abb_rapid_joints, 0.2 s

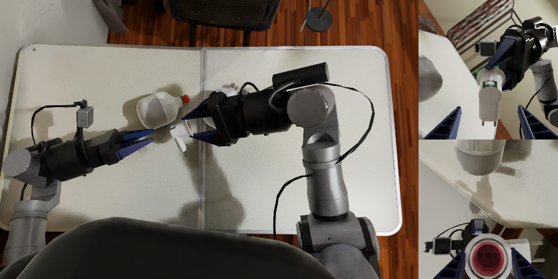R joints -29 -15 10 -96 -74 90 -19, 317 40 219, -7 81 -58, -68 -46 -57, 46. L joints 10 16 14 -90 116 82 139, 283 131 219, 46 -88 7, -51 -20 84, 60. Camera 168 -27 858, 19 3 -98, 13 -99 0
T_ROB_R: MoveAbsJ [-28.9,-15.1,9.5,-96.1,-74.0,90.5,-19.4], vmax, fine, tool0;
T_ROB_R: g_MoveTo 46.3;
T_ROB_L: MoveAbsJ [10.2,16.2,13.7,-89.9,115.8,81.5,138.8], vmax, fine, tool0;
T_ROB_L: g_MoveTo 60.3;

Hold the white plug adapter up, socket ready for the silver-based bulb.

T_ROB_R: MoveAbsJ [-31.4,-16.0,9.9,-93.5,-76.5,89.3,-13.5], vmax, fine, tool0;
T_ROB_R: g_MoveTo 1.3;
T_ROB_L: MoveAbsJ [9.1,17.1,11.2,-88.1,117.7,80.9,139.6], vmax, fine, tool0;
T_ROB_L: g_MoveTo 59.7;
